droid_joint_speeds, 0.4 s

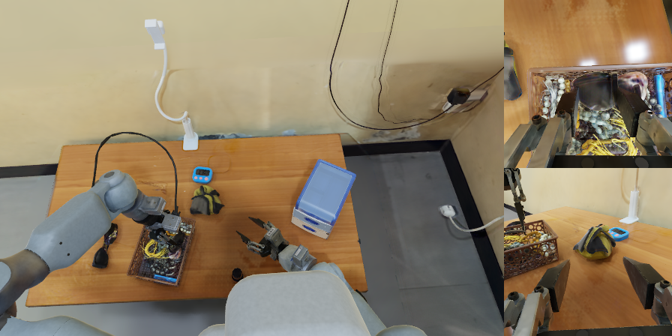R joints -76 70 5 111 9 -10 -18, 427 51 102, 68 71 -21, 72 -69 0, 59. L joints 143 25 -90 -95 -26 3 66, 403 259 94, -12 -35 -93, -95 30 1, 38. Camera -9 46 1216, 50 -3 -87, -7 -100 -1

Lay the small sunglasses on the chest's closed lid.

[0.00, 0.00, 0.00, 0.00, 0.00, 0.00, 0.00, 0.41, -0.19, -0.06, -0.07, -0.08, -0.05, 0.09, 0.22, 0.69]
